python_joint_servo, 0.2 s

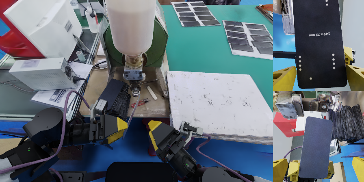R joints 79 58 11 42 39 90, 155 -40 189, 76 65 -8, -1 -10 -99, 94. L joints -38 51 16 23 42 -80, 153 52 195, 17 -97 -16, 0 -16 99, 71. Camera 58 5 561, 54 2 -84, 2 -100 -1
right.servo_j([1.386, 1.017, 0.189, 0.728, 0.676, 1.564])
right.gripper.move(0.094)
left.servo_j([-0.657, 0.882, 0.272, 0.393, 0.734, -1.400])
left.gripper.move(0.071)

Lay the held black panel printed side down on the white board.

right.servo_j([1.361, 1.058, 0.219, 0.822, 0.659, 1.574])
left.servo_j([-0.690, 0.929, 0.248, 0.577, 0.693, -1.477])
left.gripper.move(0.064)
